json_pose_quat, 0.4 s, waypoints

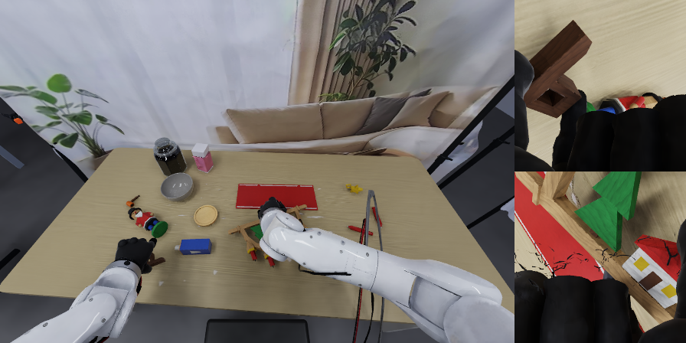R 443 -84 55, 0 -18 -98, -98 -19 4, 57, tips -6 -110 211, 9 -178 203, -4 -128 129, 4 -129 100, 23 -132 101. L 301 344 62, 2 0 -100, 92 40 2, 36, tips -19 135 198, -6 176 189, -21 138 96, -6 135 87, 10 128 81. Camera 90 -17 708, 67 1 -74, 1 -100 -1
{"right": {"position": [0.443, -0.084, 0.055], "rotation": [0.070, 0.770, -0.631, 0.056], "gripper": 0.057, "thumb": [-0.006, -0.110, 0.211], "index": [0.009, -0.178, 0.203], "middle": [-0.004, -0.128, 0.129], "ring": [0.004, -0.129, 0.100], "little": [0.023, -0.132, 0.101]}, "left": {"position": [0.301, 0.344, 0.062], "rotation": [0.005, 0.547, 0.837, 0.006], "gripper": 0.036, "thumb": [-0.019, 0.135, 0.198], "index": [-0.006, 0.176, 0.189], "middle": [-0.021, 0.138, 0.096], "ring": [-0.006, 0.135, 0.087], "little": [0.010, 0.128, 0.081]}}

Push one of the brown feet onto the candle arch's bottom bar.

{"right": {"position": [0.437, -0.086, 0.055], "rotation": [0.064, 0.856, -0.509, 0.068], "gripper": 0.012, "thumb": [-0.007, -0.110, 0.211]}, "left": {"position": [0.301, 0.345, 0.062], "gripper": 0.000, "thumb": [-0.020, 0.135, 0.198], "index": [-0.006, 0.176, 0.190]}}
